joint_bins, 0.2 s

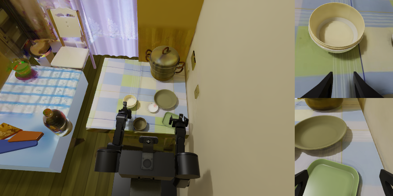R joints 2 5 -2 -112 -5 -1 43, 442 -230 100, 92 0 -39, -1 -100 -1, 99. L joints 11 -5 -6 106 11 4 -67, 476 179 91, 74 -13 -66, -9 -99 10, 28. Camera -175 12 1317, 54 1 -84, 6 -100 3

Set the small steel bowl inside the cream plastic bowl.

128 128 128 128 128 128 128 253 113 130 121 142 121 128 133 75
